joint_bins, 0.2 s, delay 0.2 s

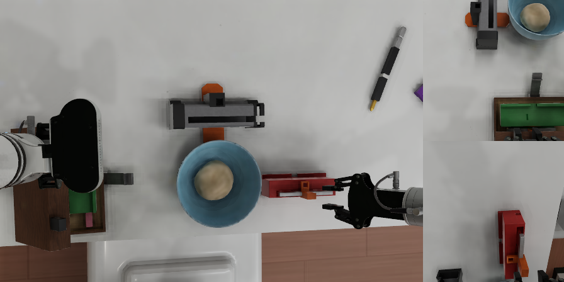R joints 46 60 -4 97 -38 14 81, 205 -176 113, -1 50 -87, -100 -2 0, 25. L joints -31 -64 137 89 -88 -58 59, 279 266 138, 1 -22 -97, -100 -5 1, 18. Camera 303 205 854, 0 -22 -98, 1 -98 22

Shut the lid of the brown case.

128 128 128 128 128 128 128 113 121 115 135 124 141 127 113 67
